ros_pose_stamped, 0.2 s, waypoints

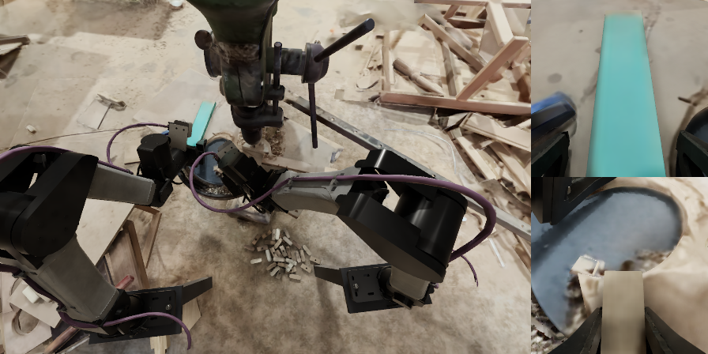R 339 62 14, 57 41 -71, 58 -82 0, 23. L 452 181 13, 83 -28 -49, -32 -95 0, 71. Camera 86 -7 614, 34 -4 -94, -10 -100 1
right_pose: {position: {x: 0.3390, y: 0.0620, z: 0.0137}, orientation: {x: -0.882, y: -0.279, z: -0.361, w: 0.116}}
right_gripper: {position: 0.0226}
left_pose: {position: {x: 0.4517, y: 0.1809, z: 0.0134}, orientation: {x: 0.851, y: -0.140, z: 0.499, w: 0.080}}
left_gripper: {position: 0.0708}

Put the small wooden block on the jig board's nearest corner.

right_gripper: {position: 0.0130}
left_pose: {position: {x: 0.4316, y: 0.1862, z: 0.0415}, orientation: {x: 0.845, y: -0.144, z: 0.509, w: 0.082}}
left_gripper: {position: 0.0746}
